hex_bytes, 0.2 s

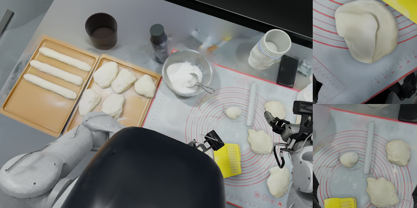R 426 733 151, 8 59 80, 99 2 -12, 120. L 179 941 14, 38 92 11, 55 -13 -82, 119. Camera 1024, 0 97 24, 100 0 0

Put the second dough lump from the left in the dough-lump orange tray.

8008008008008008000007F481C89D87E6F8809000
